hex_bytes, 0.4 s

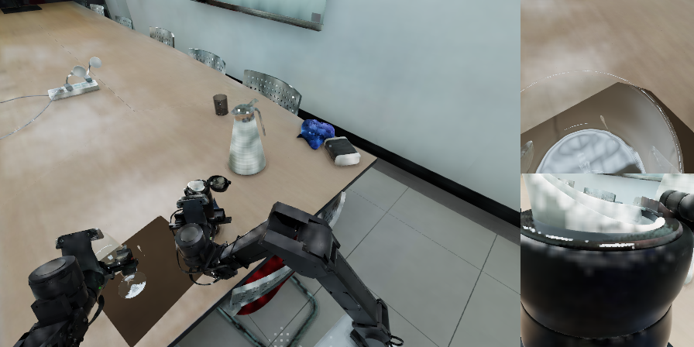R -174 564 464, -11 6 99, 99 -3 11, 66. L -363 529 283, -25 45 86, 96 0 28, 74. Camera 696, 0 69 73, 100 0 0

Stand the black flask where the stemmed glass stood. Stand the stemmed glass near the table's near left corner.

8C78097F18107F97F2B598EF80178A7F67EE7FE9E0
